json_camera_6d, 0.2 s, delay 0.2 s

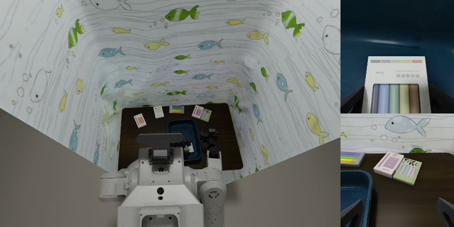R 288 131 1363, -4 -66 75, 100 -4 2, 89. L 136 279 1436, 70 21 69, 20 87 -46, 74. Camera 1421, 1 -47 -88
{"right": {"position": [0.288, 0.131, 1.363], "rotation": [-0.015, -0.754, -0.657, 0.999, -0.035, 0.018], "gripper": 0.089}, "left": {"position": [0.136, 0.279, 1.436], "rotation": [0.689, -0.456, -0.564, 0.197, 0.866, -0.460], "gripper": 0.074}}

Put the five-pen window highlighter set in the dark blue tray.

{"right": {"position": [0.288, 0.131, 1.363], "rotation": [-0.015, -0.753, -0.657, 0.999, -0.035, 0.018], "gripper": 0.089}, "left": {"position": [0.137, 0.279, 1.435], "rotation": [0.693, -0.456, -0.559, 0.198, 0.865, -0.461], "gripper": 0.090}}
